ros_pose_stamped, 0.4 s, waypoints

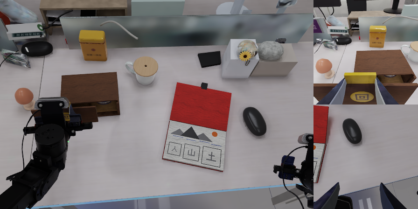R 233 -430 169, 63 -14 -77, -21 -98 0, 59. L 410 210 190, 95 5 -30, 5 -100 -2, 44. Camera 30 15 865, 49 -9 -86, -7 -100 7
right_pose: {position: {x: 0.2327, y: -0.4299, z: 0.1689}, orientation: {x: 0.934, y: -0.101, z: 0.340, w: 0.038}}
right_gripper: {position: 0.0592}
left_pose: {position: {x: 0.4095, y: 0.2099, z: 0.1899}, orientation: {x: -0.806, y: -0.014, z: -0.592, w: 0.023}}
left_gripper: {position: 0.0436}

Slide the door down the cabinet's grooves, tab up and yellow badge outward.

right_pose: {position: {x: 0.2328, y: -0.4298, z: 0.1691}, orientation: {x: 0.934, y: -0.101, z: 0.340, w: 0.038}}
right_gripper: {position: 0.0596}
left_pose: {position: {x: 0.4147, y: 0.1959, z: 0.1965}, orientation: {x: -0.780, y: -0.023, z: -0.625, w: 0.020}}
left_gripper: {position: 0.0000}
